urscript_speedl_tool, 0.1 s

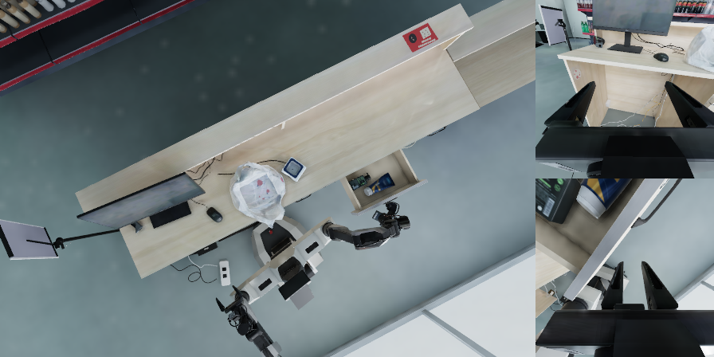R 652 1560 -63, 15 93 33, 91 -1 -41, 25. L -221 1487 -489, -61 -6 79, 80 -6 60, 106. Camera 1548, 0 100 9, 100 0 0

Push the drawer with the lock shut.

speedl(in_tool([0.037, -0.079, 0.091, 0.14, 0.13, -0.43]), a=5) # right
rq_move(198) # right
speedl(in_tool([0.000, 0.000, 0.000, 0.00, 0.00, 0.00]), a=5) # left
rq_move(0) # left
